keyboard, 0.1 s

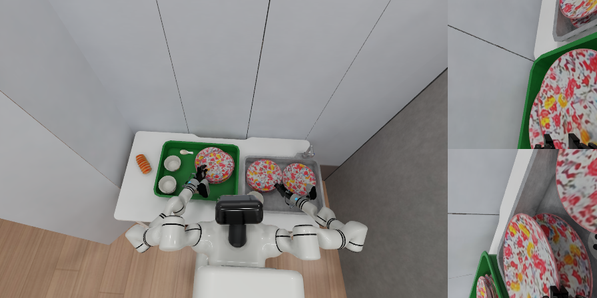R 308 1343 446, -53 52 67, 32 86 -41, 2. L -106 1288 533, 34 47 81, 15 82 -54, 24. Camera 1435, 0 89 46, 100 0 0

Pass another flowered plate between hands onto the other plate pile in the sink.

R> f1 x2 L> a14 f2 w3 k3 q5 l2
